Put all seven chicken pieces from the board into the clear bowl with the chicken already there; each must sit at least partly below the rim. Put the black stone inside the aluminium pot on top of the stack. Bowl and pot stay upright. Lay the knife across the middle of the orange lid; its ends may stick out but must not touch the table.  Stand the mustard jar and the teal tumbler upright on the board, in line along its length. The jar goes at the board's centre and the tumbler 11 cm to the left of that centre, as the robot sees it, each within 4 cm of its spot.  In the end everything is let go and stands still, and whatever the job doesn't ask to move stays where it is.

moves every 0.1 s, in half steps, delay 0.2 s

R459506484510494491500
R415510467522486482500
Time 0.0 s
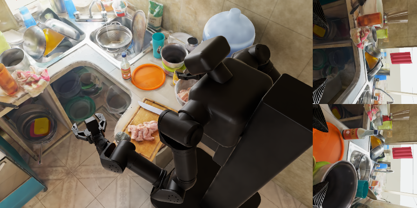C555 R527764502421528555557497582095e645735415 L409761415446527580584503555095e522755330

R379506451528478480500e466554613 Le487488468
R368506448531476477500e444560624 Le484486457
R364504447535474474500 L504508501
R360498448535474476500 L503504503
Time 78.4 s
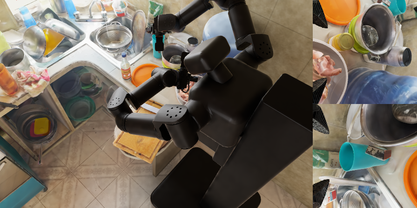C555 R502754562499573568400500498091e573659505 L536768488512569571598502481095e465720390

L489508520
L496500507
hold
L499498502
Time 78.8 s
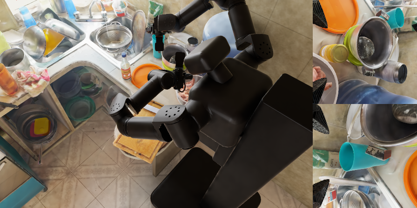C555 R502754562499573568400500498091e573659505 L531771493509567574599500488095e467724387

L499498502
L499496502
L498498501
L502512516
L504528532500498500500
L507538533
L506540531
L506538531
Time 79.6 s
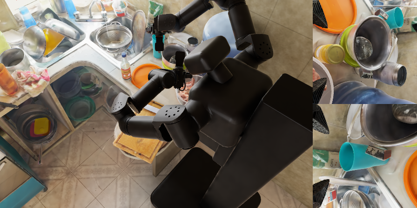C555 R502754562499573568400500498091e573659505 L531773498508566575599500489095e469725389

L506536530
L505532526
L502528522
L503518510
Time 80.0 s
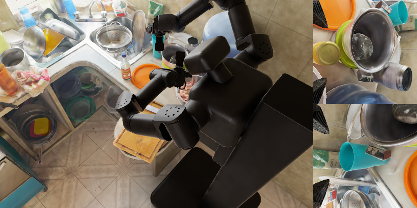C555 R502754562499573568400500498091e573659505 L532780505508566575599500489095e473726393

L502508501
L501504498
L501504498
L501504498
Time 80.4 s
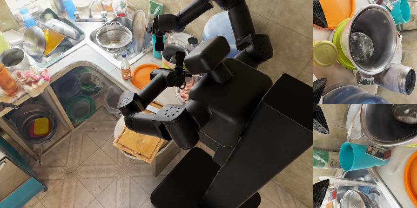C555 R502754562499573568400500498091e573659505 L533782507508566574599500489095e475726395

L501504498
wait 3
L500500500500500500460
L500498500500500500460
L500500500500500500460
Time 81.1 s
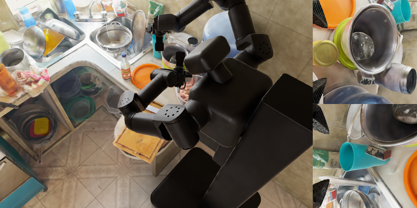C555 R502754562499573568400500498091e573659505 L533783507508566574599500489093e475726395

L500500500500500500460
L500500500500500500460
L500500500500500500460
L487486489500500500460
